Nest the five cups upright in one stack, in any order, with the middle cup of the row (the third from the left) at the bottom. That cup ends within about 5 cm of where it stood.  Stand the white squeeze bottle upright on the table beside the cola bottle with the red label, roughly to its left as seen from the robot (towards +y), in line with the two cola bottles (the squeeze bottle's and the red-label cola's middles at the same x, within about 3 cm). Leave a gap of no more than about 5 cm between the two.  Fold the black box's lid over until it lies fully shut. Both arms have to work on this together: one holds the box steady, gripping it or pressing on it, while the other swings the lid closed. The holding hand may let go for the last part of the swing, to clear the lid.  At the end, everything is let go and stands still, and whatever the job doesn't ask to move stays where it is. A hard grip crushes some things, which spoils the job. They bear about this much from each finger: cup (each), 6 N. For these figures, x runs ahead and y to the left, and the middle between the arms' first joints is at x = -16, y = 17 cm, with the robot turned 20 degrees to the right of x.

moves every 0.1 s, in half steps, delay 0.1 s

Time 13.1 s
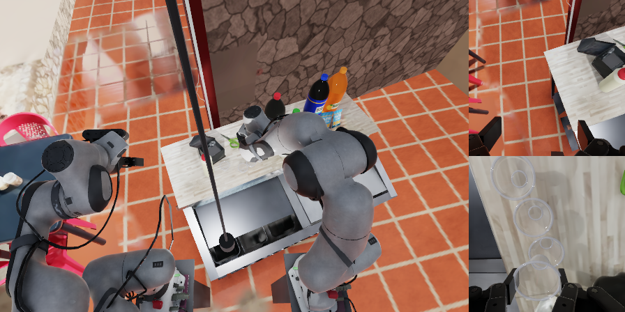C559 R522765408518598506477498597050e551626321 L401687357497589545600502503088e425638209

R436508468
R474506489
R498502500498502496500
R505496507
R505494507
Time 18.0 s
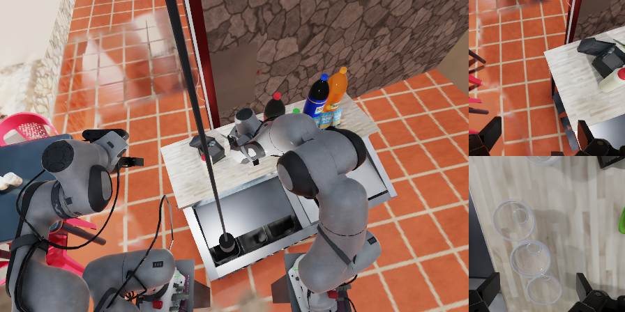C559 R524767413507600502473500596089e552628325 L401687357497589545600502503088e425638209

R542496511494490519500
R503498494496492513500
R478498485497494508500
R472498483497494508500
R480496486497496506500
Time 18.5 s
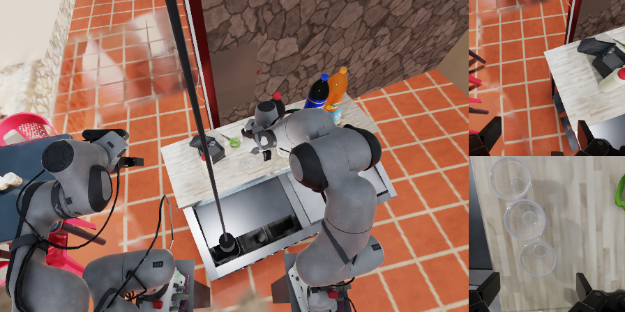C559 R528768414502600501471500596089e558628326 L401687357497589545600502503088e425638209

R489496489499496506500
R493496493
R497496494
R499494494
R500494496
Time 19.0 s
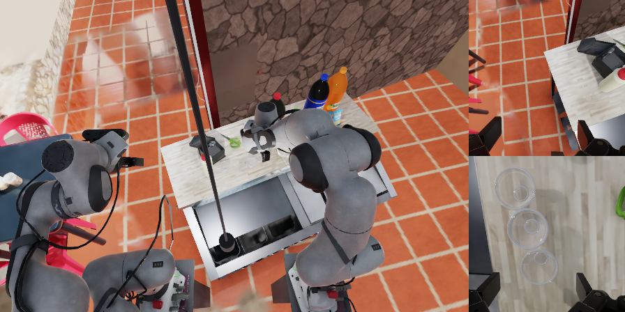C559 R527768413500600500469500595089e557628326 L401687357497589545600502503088e425638209

R500496498
hold
hold
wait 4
R500520502
R500538504
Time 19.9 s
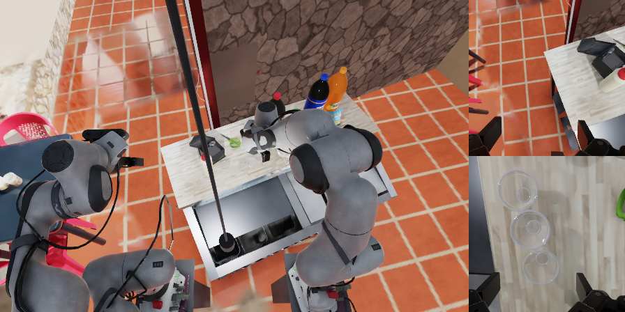C559 R527767413499600500469499595089e557628326 L401687357497589545600502503088e425638209

R500554504
R499564506
R499560506
R499552508
R497536510
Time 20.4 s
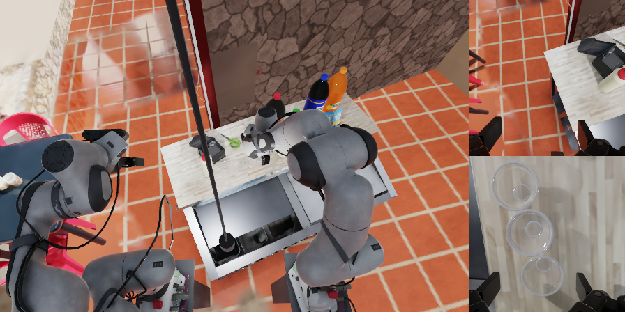C559 R527775412499600500469500595089e557630329 L401687357497589545600502503088e425638209

R497522512
R497514512500500498461
R498510514500500498461
R498510514500500498464
R497510512500500498474
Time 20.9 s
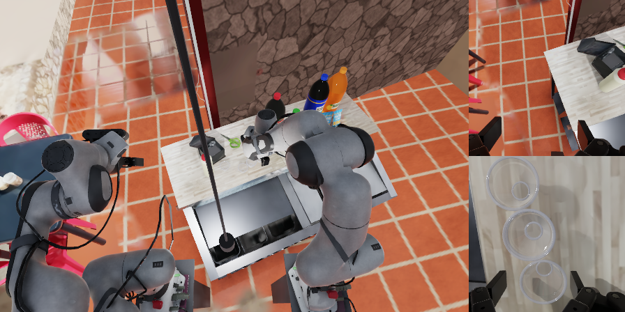C559 R527777412499600500469499595063e556631330 L401687357497589545600502503088e425638209

R499508508500500498483
R501506506500500498492
hold
hold
R504500498
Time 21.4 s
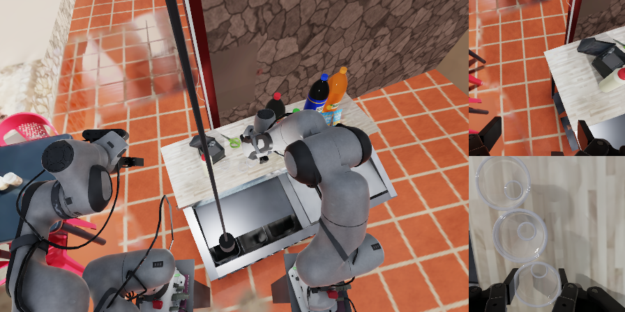C559 R527778414499600501469499595051e556633332 L401687357497589545600502503088e425638209

R503498496
R501498496
R501498496
R501498496
R506496499
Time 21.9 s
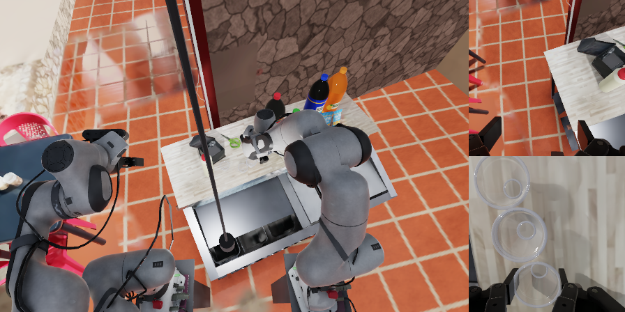C559 R527778414500600501469499595051e556633332 L401687357497589545600502503088e425638209

R512494503
R510466503
R508438501
R506410499
R503392496
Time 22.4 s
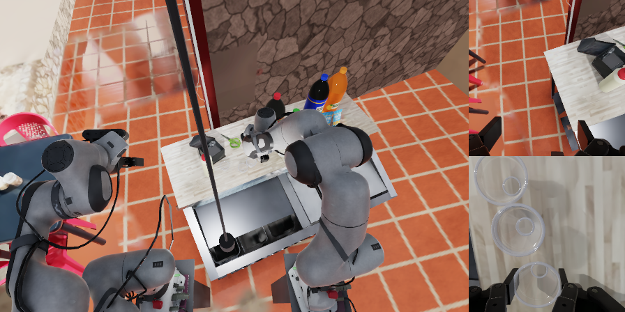C559 R528774415500600501470499595051e556631330 L401687357497589545600502503088e425638209

R486404482
R468426466
R441460449
R425488435
R436508439
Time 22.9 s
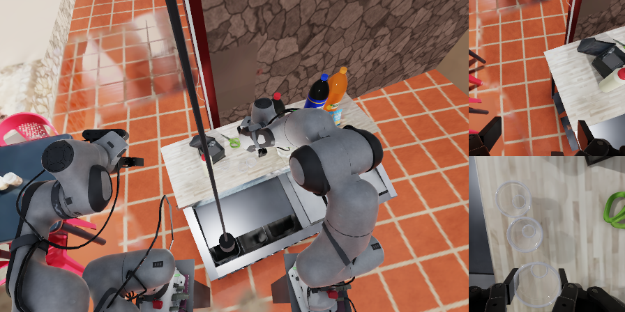C559 R519763411500600501469499595051e556626323 L401687357497589545600502503088e425638209

R456514451
R480508470
R496502486
R501498494
R501498496
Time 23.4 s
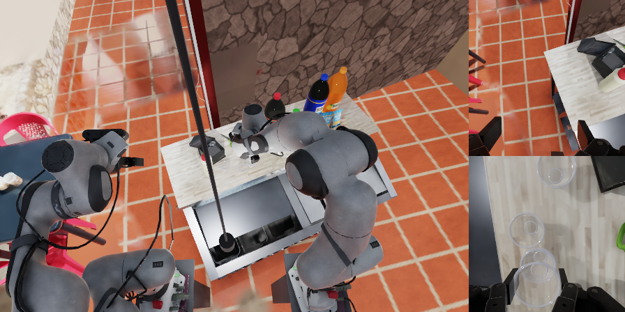C559 R515764407501600499469501595051e554626322 L401687357497589545600502503088e425638209

R501498496
R502496498
R502496498
R502494498
R500494496
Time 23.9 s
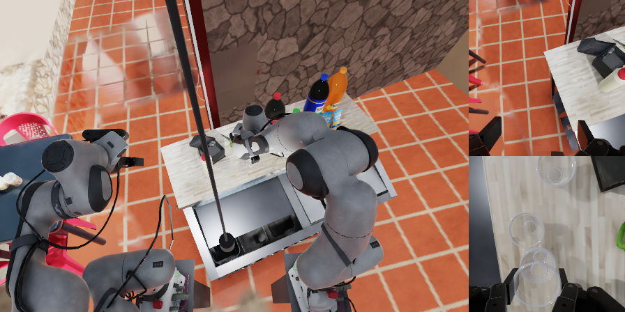C559 R515765407500600500469500595051e555625322 L401687357497589545600502503088e425638209

R500494498
hold
hold
hold
hold
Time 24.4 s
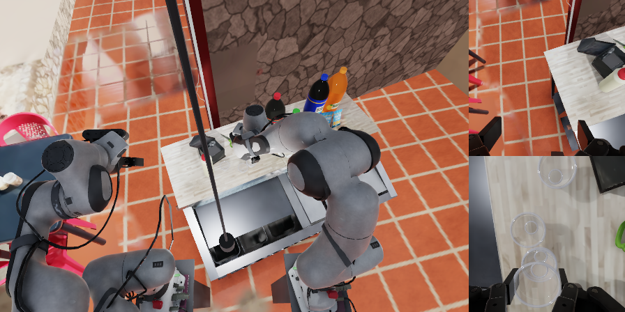C559 R515764406500600500469500595051e555625322 L401687357497589545600502503088e425638209

hold
R500512500
R500524498
R498532498
R496540500
R497540504
R495538507
R495528507
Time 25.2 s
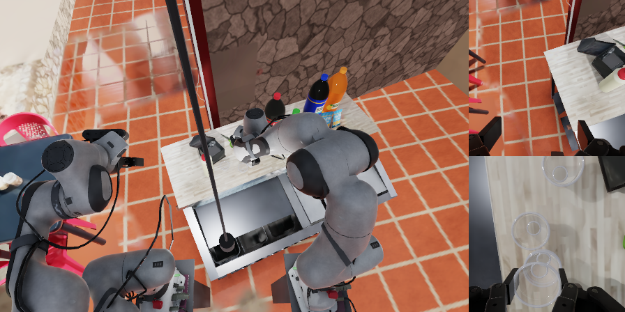C559 R516768405500600500469500595051e555626323 L401687357497589545600502503088e425638209

R495520509
R495514509500502500538
R495510509500502500538
R495510509500502500536
R495510509500502500527
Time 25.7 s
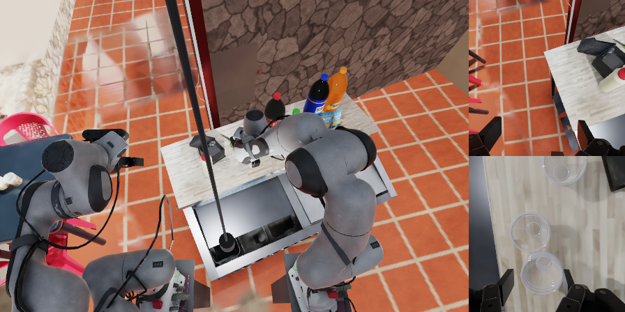C559 R515769405500600500469500595075e554627324 L401687357497589545600502503088e425638209

R495510509500502500518
R497508508500502500509
R497506508
R497502506
R499500504
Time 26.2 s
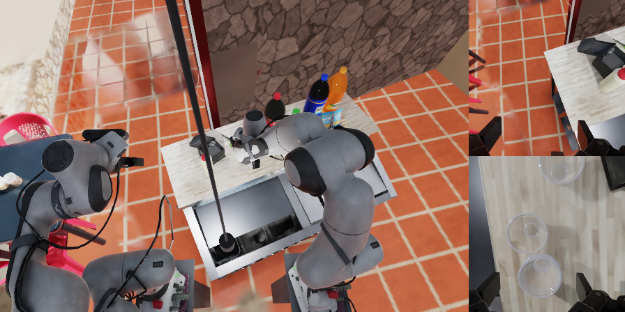C559 R515771406500600500470500595089e554628325 L401687357497589545600502503088e425638209

hold
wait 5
R500470496
R498444496
R466422484501522508500
R438406467502544516500
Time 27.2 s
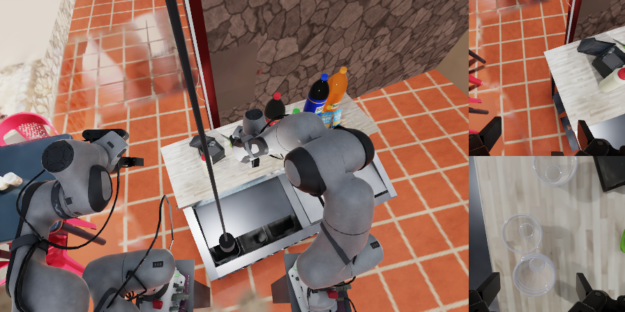C559 R514767408499600502472498596089e554626323 L401687357497589545600502503088e425638209

R405404447501564526500
R388408429502574530500
R382412422504580534500
R382416424506584533500
R384418426506584533500
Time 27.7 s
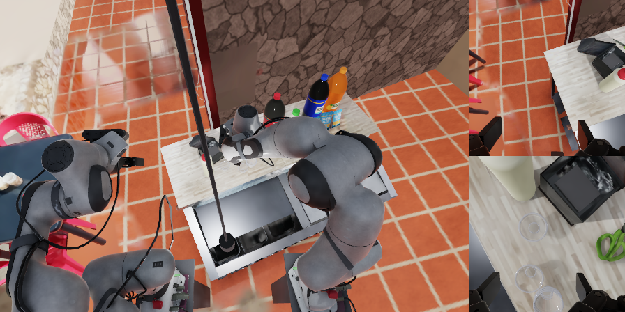C559 R491751401484598510518493598089e553621313 L401687357497589545600502503088e425638209

R388418427506582533500
R391420431506582533500
R397424436506580533500
R436444454505558524500
R465470480504540516500
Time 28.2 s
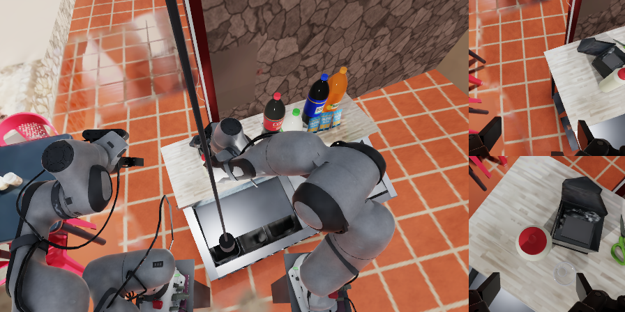C559 R467737390473593525564497577089e552617303 L401687357497589545600502503088e425638209

R485490506503530512500
R500498514503520506500
R505504511500512504500
R505506505
R502504502
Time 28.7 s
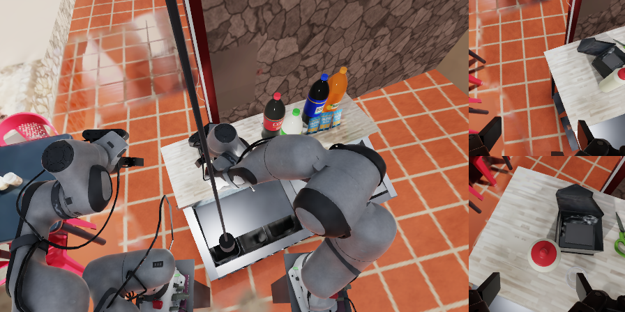C559 R465735391473592530573500568089e551616301 L401687357497589545600502503088e425638209

R500504502
hold
R502504500
hold
hold
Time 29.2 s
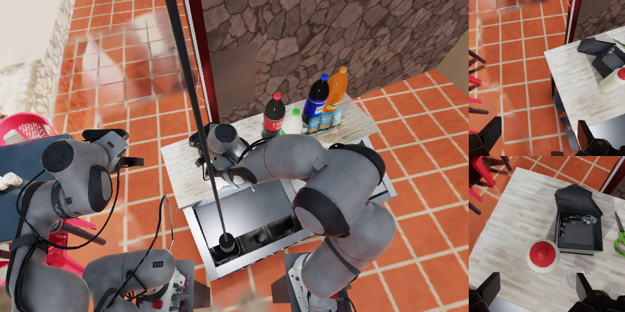C559 R465736391473591530574500568089e551617302 L401687357497589545600502503088e425638209

hold
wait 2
R493528509
R484558520
R476584531
R469600540
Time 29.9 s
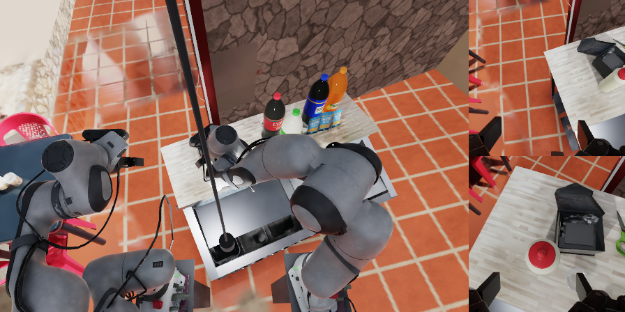C559 R464743392472591530574500568089e548619305 L401687357497589545600502503088e425638209

R469584540
R470564538
R475534529
R481510523
R486498516
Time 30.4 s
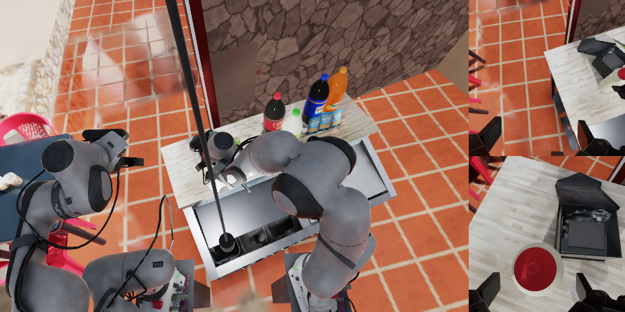C559 R461754396472592529574501568089e542624313 L401687357497589545600502503088e425638209

R490494513
R493494511502498500460
R495496509502498498460
R497498508502500498460
R499502506500500498460
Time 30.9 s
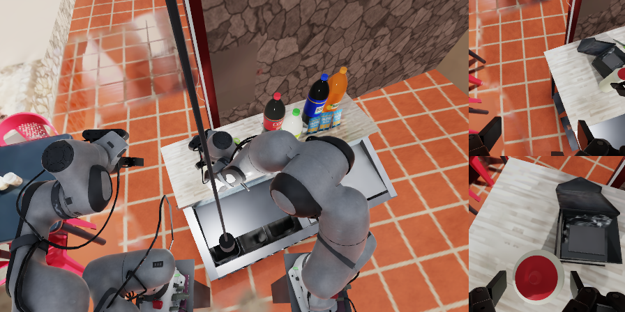C559 R460753397472591530573500568063e542625313 L401687357497589545600502503088e425638209

R498504502498500498460
R500504500498500498460
R500504498498500498460
R502504498498500498460
R502504498498500498460
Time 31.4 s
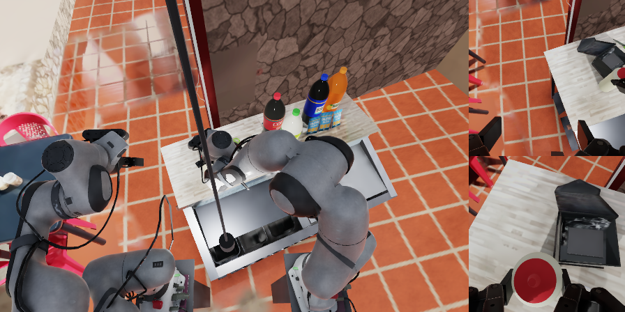C559 R460752398472591531573500568056e541625313 L401687357497589545600502503088e425638209

R501504496
R501504496
R501504496
R501504496
R510492487
R519482477
R525462471
R530442466
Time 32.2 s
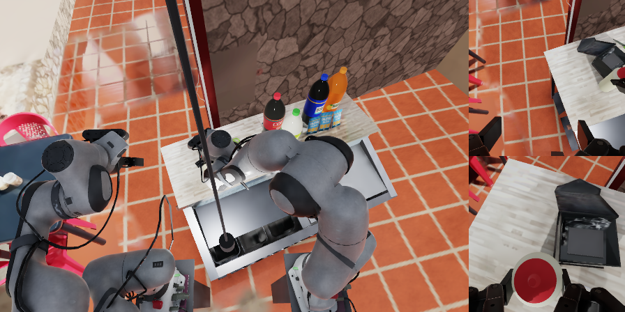C559 R460752397473592530573500568056e542624312 L401687357497589545600502503088e425638209

R535418470
R532394480
R551398508504522503490
R570412530505542505490
R593436551504560503490
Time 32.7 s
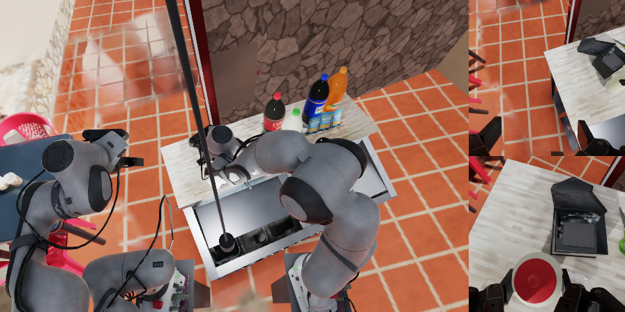C559 R466743397477592530579500561056e547620308 L401687357497589545600502503088e425638209

R606456561504568503490
R605468568504572503490
R599472568504574503490
R589472572504564503490
R580470577507556505490
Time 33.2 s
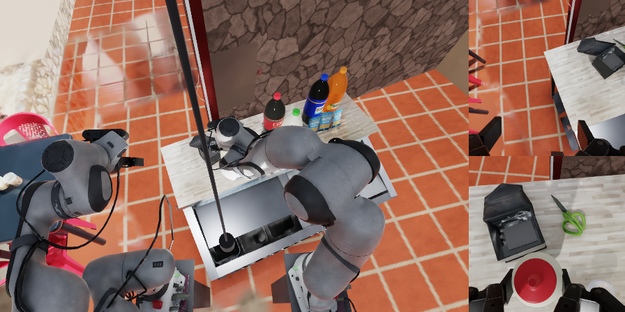C559 R487742410494592538598498520056e549619307 L401687357497589545600502503088e425638209

R575476581507550505490
R573482584506546503490
R571488586504544503490
R569490588504544501490
R570490592504544503490
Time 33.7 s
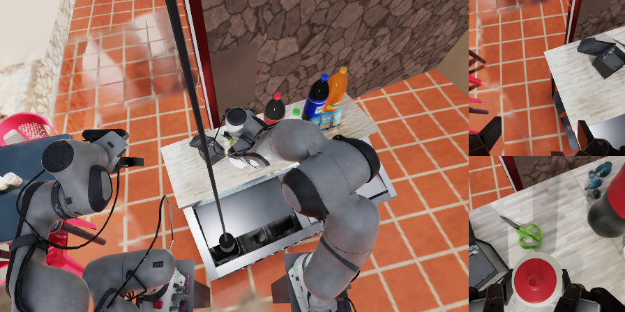C559 R505742424506592539599498488056e549621311 L401687357497589545600502503088e425638209

R570490592504544503490
R559494583504540503490
R547498573504536503490
R522508552505524505490
R502516536503512506490
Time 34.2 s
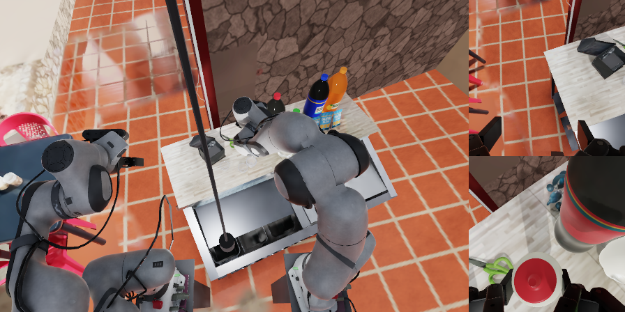C559 R519746437518591537593497464056e546626318 L401687357497589545600502503088e425638209

R491520523503506506490
R484522518503502508490
R484508516505502507490
R482494518505500509490
R482482518505500509490
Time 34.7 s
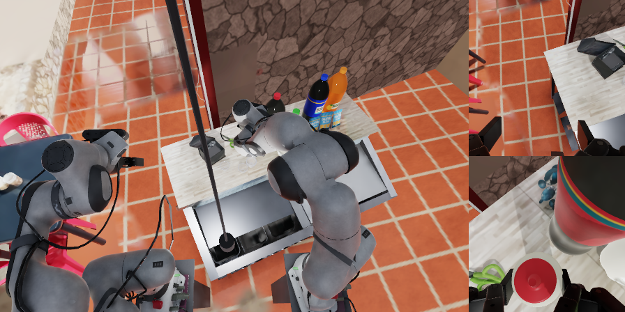C559 R520752437520592535592495462056e544629322 L401687357497589545600502503088e425638209

R482476518507498509490
R484478516505498509490
R484480514505498509490
R487482512505498507490
R493486507502498504490
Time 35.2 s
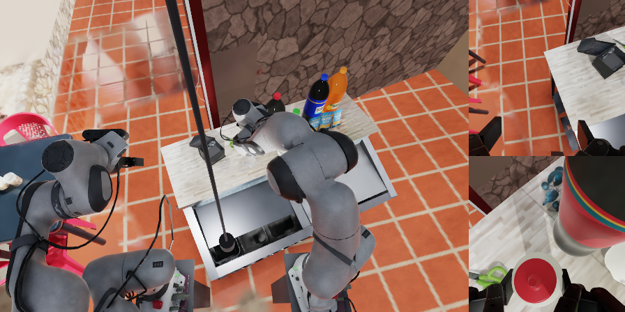C559 R518751439517591537592499461056e543629322 L401687357497589545600502503088e425638209

R496490502
R500494498
R502494498
R501496496
R501496496
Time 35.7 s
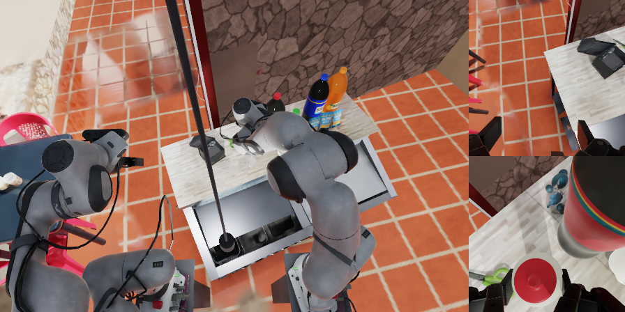C559 R517750440516591538593499462056e544629322 L401687357497589545600502503088e425638209

R501498496
R501498496
R501500496
R503500494
R503502494
R500512500
R499522504
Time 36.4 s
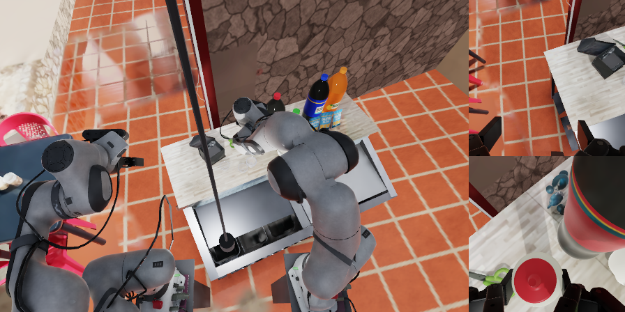C559 R517749440516591538593499462056e544629322 L401687357497589545600502503088e425638209

R497524504
R497526504
R497524504
R496520502
R496516502
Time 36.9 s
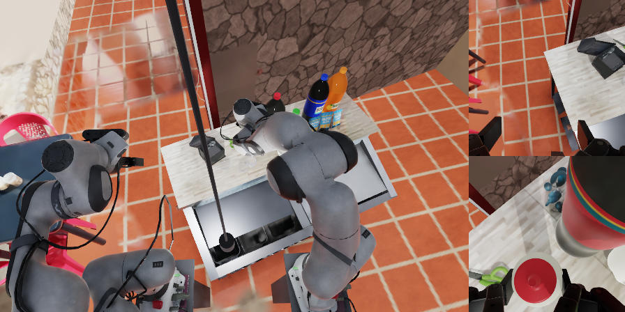C559 R518751439517592537593498462056e543629322 L401687357497589545600502503088e425638209

R498512502
R496512502502500502515
R497510504502500502515
R497508504502500502515
R499508504502500502509
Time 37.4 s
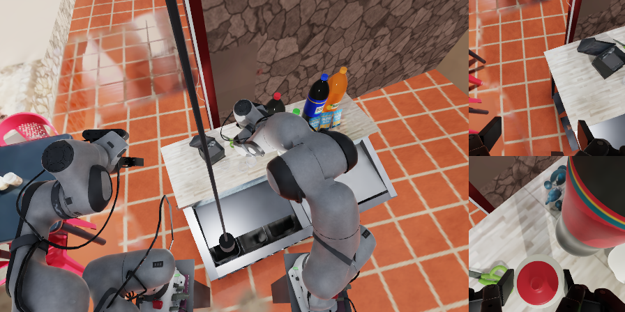C559 R518752439516591537593499462070e543629322 L401687357497589545600502503088e425638209

R498510502
R500512500
R500512500
R500512500
R500510502
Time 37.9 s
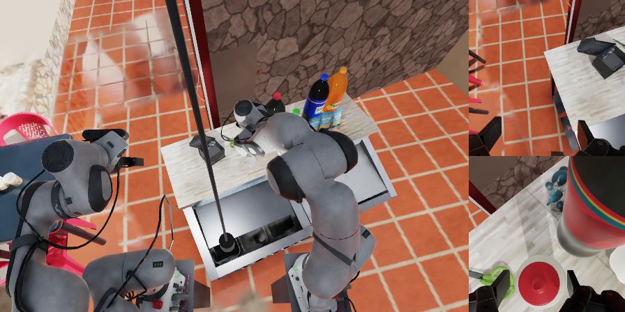C559 R518752439515591538593500463070e543630322 L401687357497589545600502503088e425638209

R500508502
R500504502
R498502502
hold
hold
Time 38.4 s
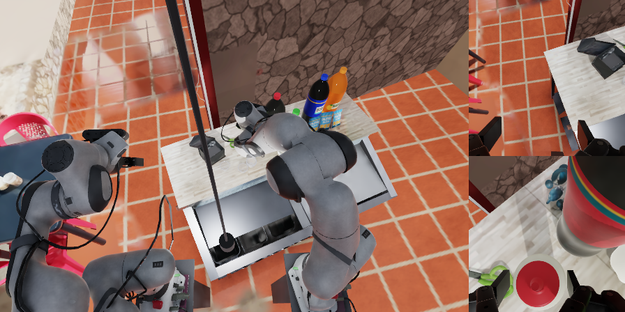C559 R518753439515591538593500463070e543630323 L401687357497589545600502503088e425638209

hold
hold
R495472493
R490446481
R486420469
R486404455
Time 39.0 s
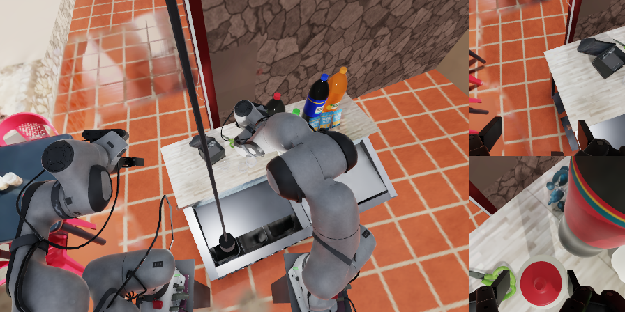C559 R515748439514591539593502463070e544628320 L401687357497589545600502503088e425638209

R484416439493490495500
R481434428489478493500
R467480411481452490500
R454518403474430487500
R445546396468418486500
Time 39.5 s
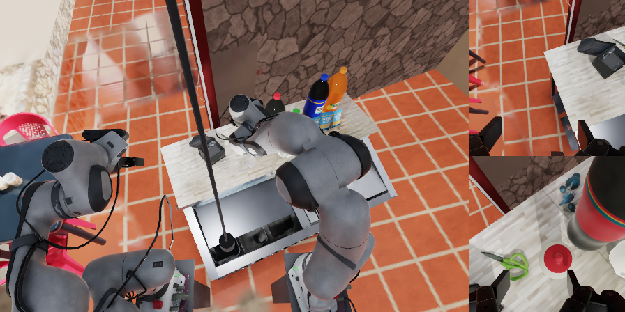C559 R507741429509593536599497485070e547623315 L401687357497589545600502503088e425638209

R441558398466412486500
R437560401466408488519
R436560405466406488519
R434564405466406488516
R430568406466406488507
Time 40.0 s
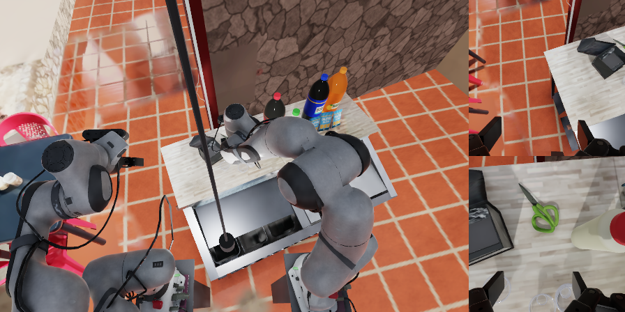C559 R495752414500598522592492537089e547624316 L401687357497589545600502503088e425638209

R428568410466404488500
R427568414466404488500
R443562447471424492500
R462556472477442495500
R481536494483464496500
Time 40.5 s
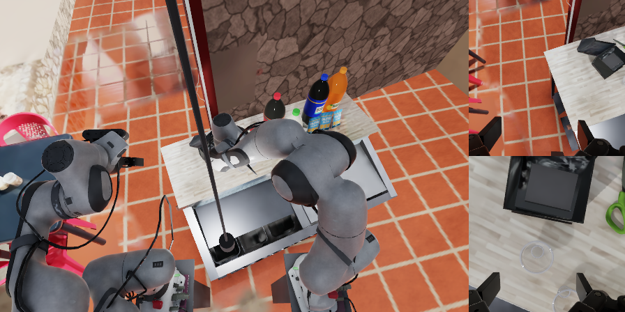C559 R482765400499600505560496580089e544629321 L401687357497589545600502503088e425638209

R494520501488480497500
R498504500492488499500
R498496496492492499500
R497492492492494499500
R497492490492494499500
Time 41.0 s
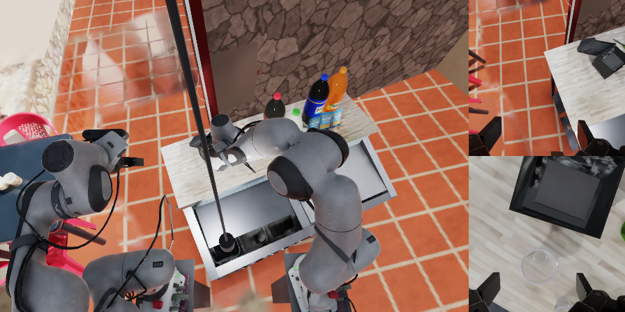C559 R482768401500600502554498584089e543632325 L401687357497589545600502503088e425638209

R497494492494496499500
R500498496
hold
hold
hold
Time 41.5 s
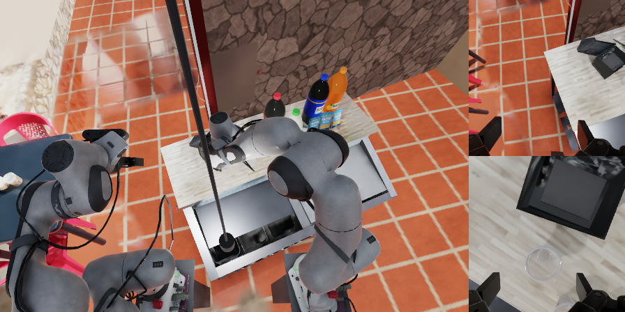C559 R482767400500600500553500585089e543632325 L401687357497589545600502503088e425638209

hold
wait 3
R497502504
R497506510
R497520510
R499532508
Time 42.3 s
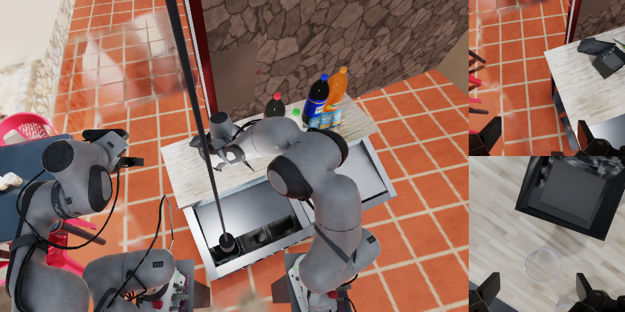C559 R481768401500600500553500585089e542633326 L401687357497589545600502503088e425638209

R499546506
R499556506
R497552508
R497544512506500503500
R498528514506500503500
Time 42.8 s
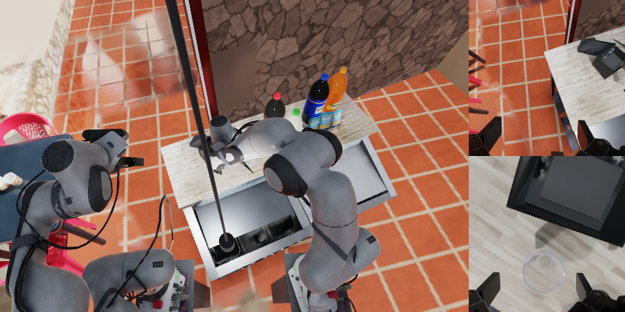C559 R481776399501600497553502585089e541636329 L401687357497589545600502503088e425638209

R500514514508500501500
R500504514508500501461
R498500514508500501461
R500500514508500501464
R499502512508500501474
